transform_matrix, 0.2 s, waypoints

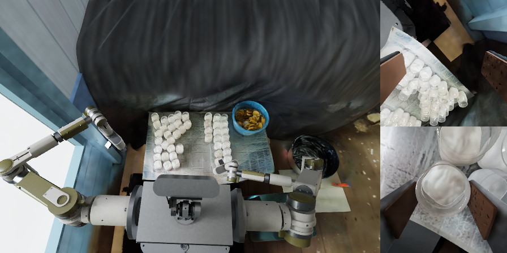R 310 -220 79, 16 8 -98, 42 -91 -1, 53. L 369 410 319, -2 1 -100, 64 77 0, 84. Camera -33 0 1461, 43 0 -90, 3 -100 2
right matrix: 0.894 0.418 0.160 0.310 0.409 -0.909 0.084 -0.220 0.181 -0.009 -0.984 0.079; gripper: 0.053
left matrix: -0.771 0.636 -0.017 0.369 0.636 0.771 0.015 0.410 0.023 0.001 -1.000 0.319; gripper: 0.084

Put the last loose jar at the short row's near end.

right matrix: 0.893 0.419 0.165 0.312 0.411 -0.908 0.080 -0.221 0.184 -0.004 -0.983 0.096; gripper: 0.051
left matrix: -0.771 0.637 -0.017 0.369 0.637 0.771 0.015 0.410 0.023 0.001 -1.000 0.319; gripper: 0.083
